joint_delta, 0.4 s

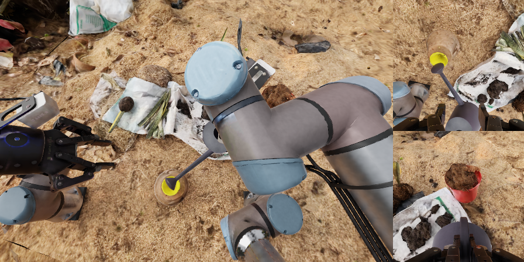R joints 115 -119 114 -93 -119 -107, 282 -298 372, 32 -38 -87, -76 -65 1, 14. L joints -12 -125 113 -107 -74 -25, 128 49 441, 17 -53 -83, 95 31 0, 48. Camera 46 -163 788, 38 2 -93, 2 -100 -1

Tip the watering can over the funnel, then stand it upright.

R697557401669344738486 L500500500500500500499
